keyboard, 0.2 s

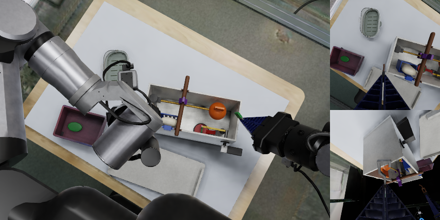R 210 926 155, -52 76 39, -70 -12 -70, 4. L -75 889 174, -4 93 37, 100 1 10, 5. Camera 1125, 0 98 20, 100 0 0

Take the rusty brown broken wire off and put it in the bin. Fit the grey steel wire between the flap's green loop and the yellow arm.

R> a8 r7 s1 i1 q4 j1 x4 L> a28 f13 s1 i1 q3 x5
